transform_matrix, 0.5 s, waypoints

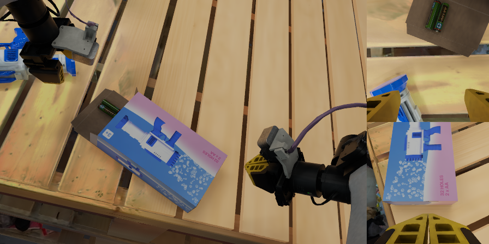R 247 -250 168, 25 65 -72, 92 -38 -2, 0. L 390 165 115, 0 -36 -93, -100 0 0, 61. Camera 1 -5 709, 49 -15 -86, 16 -95 26
right matrix: 0.287 0.925 0.249 0.247 0.657 -0.379 0.652 -0.250 0.698 -0.023 -0.716 0.168; gripper: 0.000
left matrix: -0.003 -1.000 -0.001 0.390 -0.935 0.003 -0.355 0.165 0.355 0.000 -0.935 0.115; gripper: 0.061

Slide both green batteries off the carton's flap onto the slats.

right matrix: 0.282 0.925 0.256 0.248 0.650 -0.380 0.658 -0.249 0.706 -0.020 -0.708 0.170
left matrix: -0.247 -0.963 -0.107 0.383 -0.893 0.269 -0.362 0.117 0.377 0.006 -0.926 0.123; gripper: 0.055
